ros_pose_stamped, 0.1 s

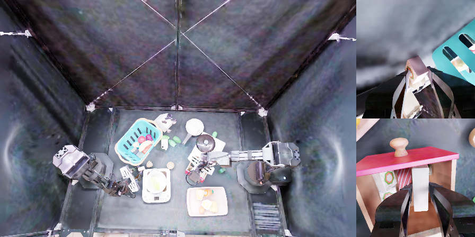R 22 -118 72, -2 25 -97, 52 83 21, 20. L 10 207 26, 66 -32 -68, 73 47 49, 26. Camera -228 -6 1225, 44 0 -90, 3 -100 2
right_pose: {position: {x: 0.0218, y: -0.1177, z: 0.0724}, orientation: {x: -0.266, y: -0.955, z: -0.120, w: 0.045}}
right_gripper: {position: 0.0204}
left_pose: {position: {x: 0.0100, y: 0.2073, z: 0.0262}, orientation: {x: 0.510, y: 0.761, z: 0.058, w: 0.396}}
left_gripper: {position: 0.0260}

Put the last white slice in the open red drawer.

right_pose: {position: {x: 0.0225, y: -0.1177, z: 0.0655}, orientation: {x: -0.265, y: -0.956, z: -0.115, w: 0.044}}
right_gripper: {position: 0.0345}
left_pose: {position: {x: 0.0109, y: 0.2095, z: 0.0252}, orientation: {x: 0.512, y: 0.761, z: 0.061, w: 0.394}}
left_gripper: {position: 0.0000}
